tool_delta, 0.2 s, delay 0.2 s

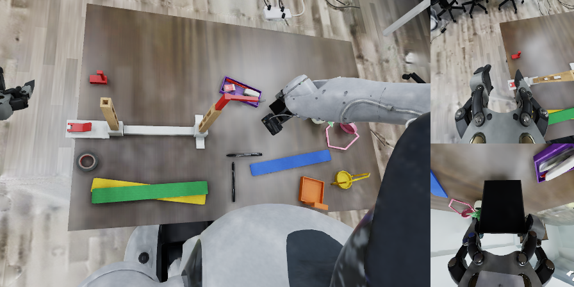R 476 737 364, 38 87 32, -63 -1 77, 96. L -300 605 275, 10 56 82, 99 0 -12, 47. Camera 875, 25 94 25, 97 -26 0

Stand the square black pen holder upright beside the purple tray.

R504503515500497499459 L500500500500500500501
